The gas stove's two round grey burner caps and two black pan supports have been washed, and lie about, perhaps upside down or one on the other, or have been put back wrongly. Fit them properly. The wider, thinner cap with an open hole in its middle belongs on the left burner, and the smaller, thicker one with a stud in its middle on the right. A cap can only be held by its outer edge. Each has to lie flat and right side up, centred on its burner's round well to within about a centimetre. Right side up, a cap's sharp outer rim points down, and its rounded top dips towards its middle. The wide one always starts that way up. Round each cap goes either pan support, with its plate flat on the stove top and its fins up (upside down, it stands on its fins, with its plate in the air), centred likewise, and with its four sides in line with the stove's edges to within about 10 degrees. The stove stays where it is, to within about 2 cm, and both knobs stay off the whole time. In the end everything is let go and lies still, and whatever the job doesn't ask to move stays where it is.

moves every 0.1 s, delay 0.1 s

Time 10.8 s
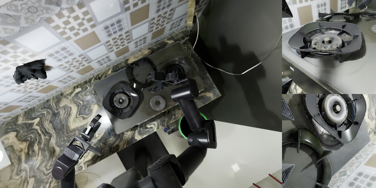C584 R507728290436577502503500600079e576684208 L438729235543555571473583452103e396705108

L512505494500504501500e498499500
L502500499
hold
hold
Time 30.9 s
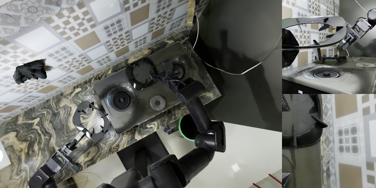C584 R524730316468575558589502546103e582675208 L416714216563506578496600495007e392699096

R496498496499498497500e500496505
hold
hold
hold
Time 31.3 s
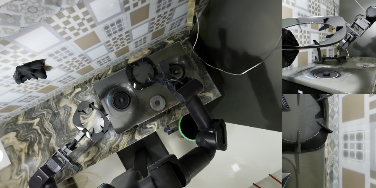C584 R523730315469576557588501547103e582674210 L416714216563506578496600495007e392699096

hold
R494510508500501499477
R489520515500502499477
R488521516500502500481
R490518515500501501492
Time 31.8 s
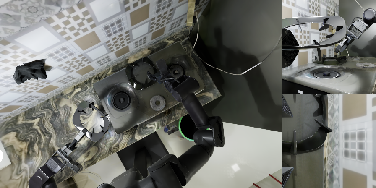C584 R521735319471577557589499546084e580675213 L416714216563506578496600495007e392699096

R493512511
R495509508
R497504505500500500460
R499501501500500500460
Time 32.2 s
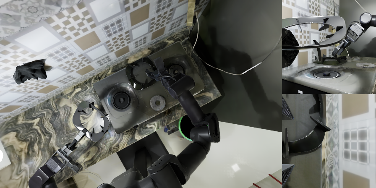C584 R518739323471577557589500546076e577677216 L416714216563506578496600495007e392699096

R500500500500500500460
R500501500500500501460
R500500500500500501460
R500500500500500500460
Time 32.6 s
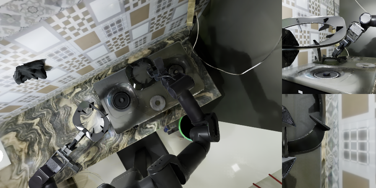C584 R518739323471576558589499546056e576677217 L416714216563506578496600495007e392699096

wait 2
R500490500
R500480500
R499472502
R499468505
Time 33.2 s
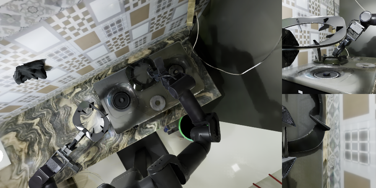C584 R519737321472578556589500546056e577676217 L416714216563506578496600495007e392699096

R499478506
R499487506
R499494504
R499494504
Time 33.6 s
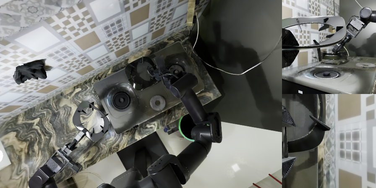C584 R519731322471578556589500546056e577674218 L416714216563506578496600495007e392699096

R499494504
R499494503
R499495503
R499497502
R499498501
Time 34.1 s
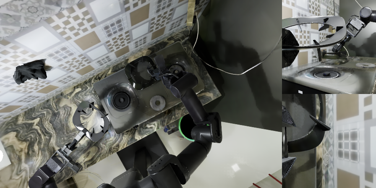C584 R518730323471577557589500546056e577674218 L416714216563506578496600495007e392699096

hold
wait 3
R502500502e500500499
R509500506501501501490e501500498
R520500511501502502490e503500496
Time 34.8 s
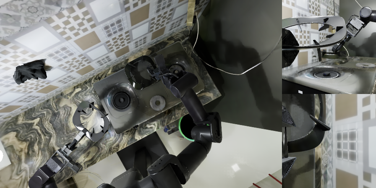C584 R519730324471576558589500546056e578674218 L416714216563506578496600495007e392699096

R531500515502502502490e504500494
R540501517502502502490e504500493
R547501516502502502490e505500493
R553501514e506499492
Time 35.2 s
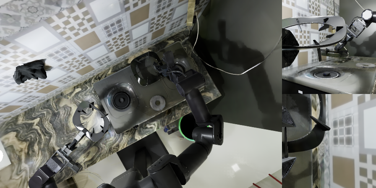C584 R531728330469573561589501545056e579674216 L416714216563506578496600495007e392699096

R557502510501502500490e506499492
R559502504e507499490
R560504498499500499490e507499490
R559505493e506498491
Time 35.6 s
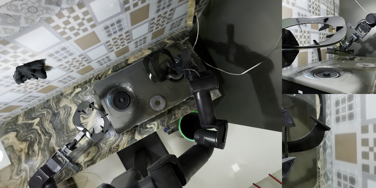C584 R554728334469572562590500544056e581673213 L416714216563506578496600495007e392699096

R554505489497500499490e506498491
R548507485496499498490e505498493
R539506485497499498490e504499493
R529505487497500499490e503499494
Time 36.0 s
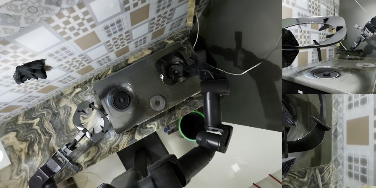C584 R574729330470575559589499547056e583673210 L416714216563506578496600495007e392699096

R518504491e502499497
R508502496e501500498
R503502498
R501503498
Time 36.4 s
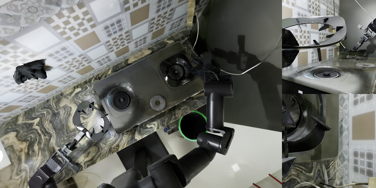C584 R580730327470576558589500546056e584672209 L416714216563506578496600495007e392699096

R501502498
R501502498
R501502498
R501502499
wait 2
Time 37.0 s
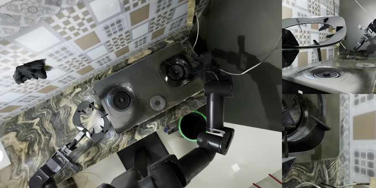C584 R580730327470576557589500546056e584673209 L416714216563506578496600495007e392699096

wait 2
R500508500
R500514501500501499490
R500516501
R499511501500501499490
R500509501
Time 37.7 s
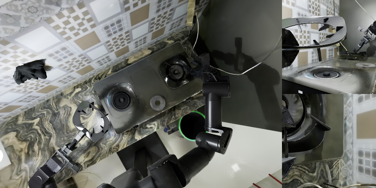C584 R580735327472577557589499545056e583674209 L416714216563506578496600495007e392699096

R499507501
R499507501
R499506501
R500506500
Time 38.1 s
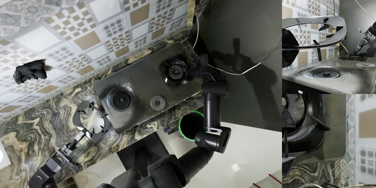C584 R580738327472577558589498545056e582675209 L416714216563506578496600495007e392699096

R500505500
R500505500
R499503501
hold
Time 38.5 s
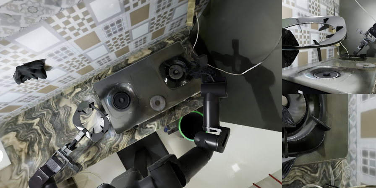C584 R580740327472577557589498545056e582676209 L416714216563506578496600495007e392699096

hold
hold
hold
R500500500501501500525
R500500500500500500525
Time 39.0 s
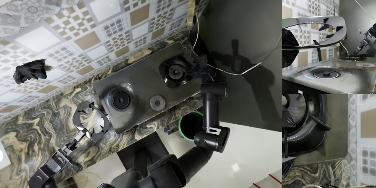C584 R580740327473577558589498545057e582676209 L416714216563506578496600495007e392699096

R500501499500500500522
R502503499500501499509
R500503498
R501501498
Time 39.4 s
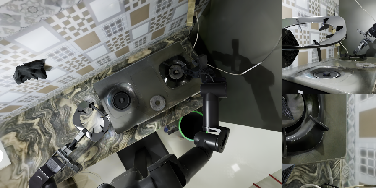C584 R580740328473576559589498545079e582676209 L416714216563506578496600495007e392699096

hold
hold
R502496496
R503491493
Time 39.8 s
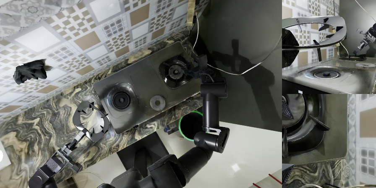C584 R580740327473577558590498544079e582676208 L416714216563506578496600495007e392699096

R507481486
R510473479
R510476482
R507483486
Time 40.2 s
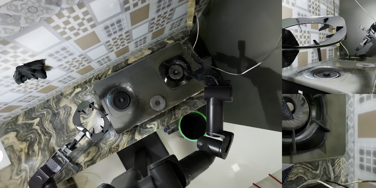C584 R583732321473577559590498544079e585675203 L416714216563506578496600495007e392699096

R503492492
R501498498
hold
hold
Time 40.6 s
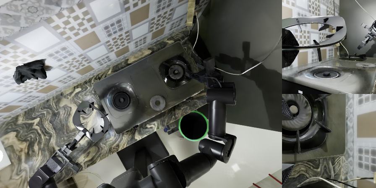C584 R584728319473577559590497544079e587674200 L416714216563506578496600495007e392699096

R497500495500497501481
R494500491501495502481
R490501481502491504485
R486501473503487505494
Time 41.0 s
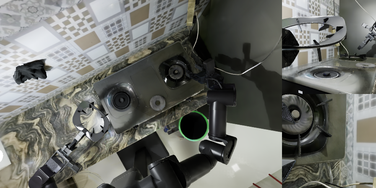C584 R582728316468575558587499550064e587674197 L416714216563506578496600495007e392699096

R486502468503486505500
R485502467503485505500
R492502479502491503500
R491502479502491503500
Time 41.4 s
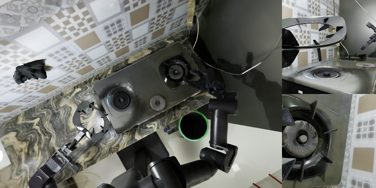C584 R575728304451569553575503566061e588676188 L416714216563506578496600495007e392699096

R484499473503486505500
R491502479502491504500
R492502479502492504500
R485500473503487505500
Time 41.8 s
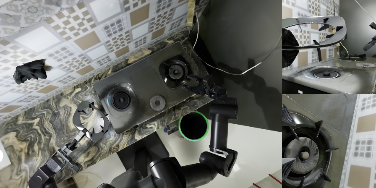C584 R570728296439564546563504577061e588677183 L416714216563506578496600495007e392699096

R491502480502491503500
R490502479502491504500
R484501472503486506500
R490503480501491504500
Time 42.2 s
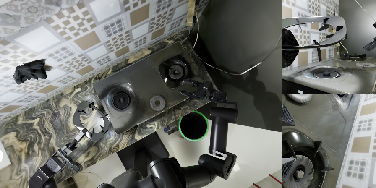C584 R564728286428558538549504587061e587678180 L416714216563506578496600495007e392699096

R490503480501491504500
R483500472503486505500
R489502481502491504500
R488501481502491504500
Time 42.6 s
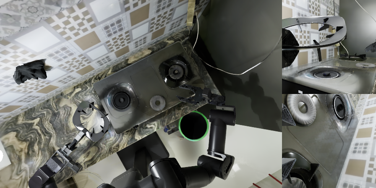C584 R559728276419553527534505594061e586680178 L416714216563506578496600495007e392699096

R485500476503488505500
R488501481502491504500
R490501485502493504500e503496501
R490500485502492504500e505493502
